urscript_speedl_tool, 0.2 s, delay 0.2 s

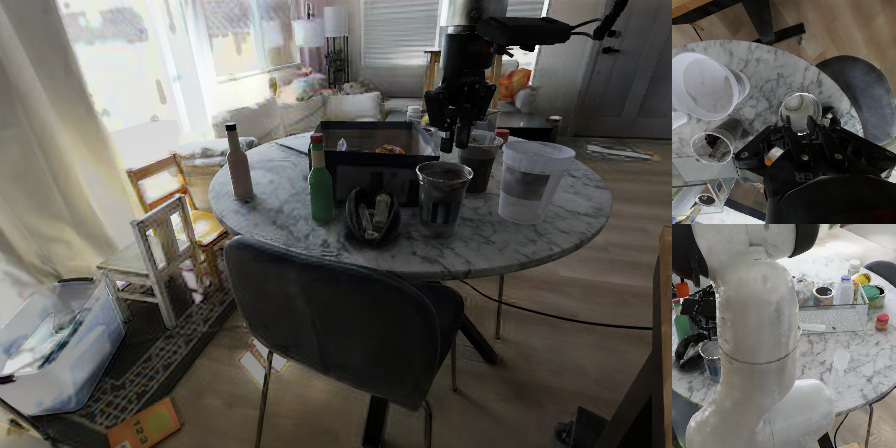R 193 162 554, 0 100 0, -85 0 -52, 35. Camera 332, -2 49 87, 100 4 0

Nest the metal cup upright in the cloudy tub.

speedl(in_tool([0.000, 0.000, 0.000, 0.00, 0.00, 0.00]), a=5)
rq_move(153)
